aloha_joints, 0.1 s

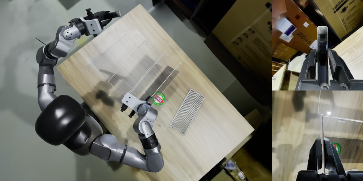R joints -49 -84 20 -41 35 55 67, 217 -129 141, 14 42 -90, 99 0 15, 2. L joints -86 59 -23 -8 -17 67 -39, 412 128 346, 90 -34 -27, -43 -63 -64, 21. Camera 148 -177 1027, 13 9 -99, 57 -82 0
[-1.509, 1.032, -0.394, -0.148, -0.291, 1.173, -0.679, 0.25, -0.849, -1.461, 0.347, -0.723, 0.603, 0.952, 1.163, 0.03]

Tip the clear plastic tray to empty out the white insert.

[-1.509, 1.032, -0.394, -0.148, -0.291, 1.173, -0.679, 0.00, -0.897, -1.309, 0.378, -0.759, 0.645, 1.086, 1.049, 0.00]
